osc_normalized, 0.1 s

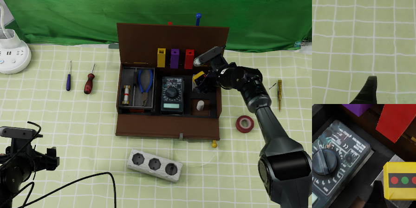R 543 -108 97, 43 37 -82, 65 -76 0, 52. L 247 331 173, 56 0 -83, 1 -100 1, 72. Camera 11 9 1027, 42 3 -91, 7 -100 0

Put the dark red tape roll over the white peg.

[-0.004, -0.004, 0.016, 0.000, 0.000, 0.000, -0.07, 0.000, 0.000, 0.000, 0.000, 0.000, 0.000, -0.45]
